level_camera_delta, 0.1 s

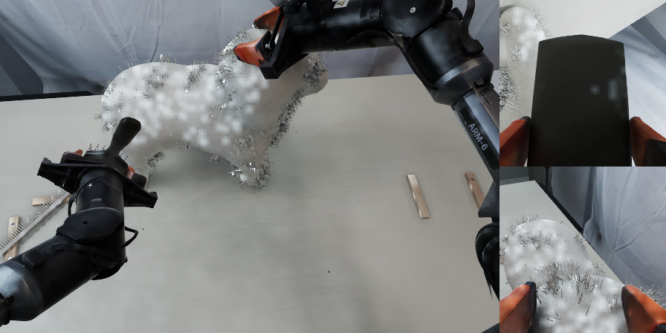R 17 325 446, -76 47 45, 46 -10 88, 59. L -224 495 328, -31 51 80, -85 -53 2, 68. Camera 701, 3 83 56, 100 -3 0

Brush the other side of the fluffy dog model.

R499516497496497496501 L556494478503496472460
